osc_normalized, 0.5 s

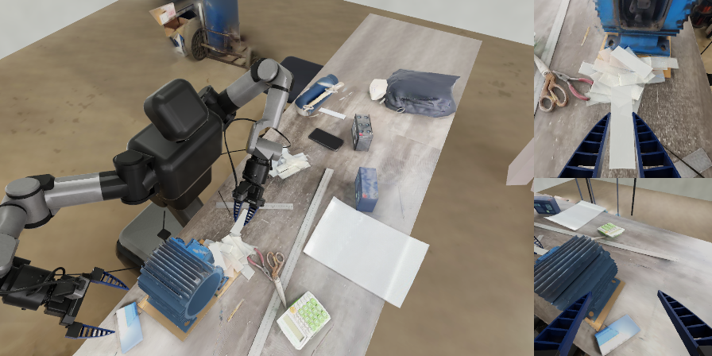R 238 -522 241, 71 38 -59, 48 -88 1, 102. L 289 -55 71, 9 -71 -70, -99 -12 -1, 32. Camera 704 -545 1104, -33 53 -78, 85 53 0

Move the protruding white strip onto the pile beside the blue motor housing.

[0.000, 0.000, 0.000, 0.000, 0.000, 0.000, -1.00, 0.071, -0.346, -0.172, -0.016, 0.003, -0.008, 0.52]
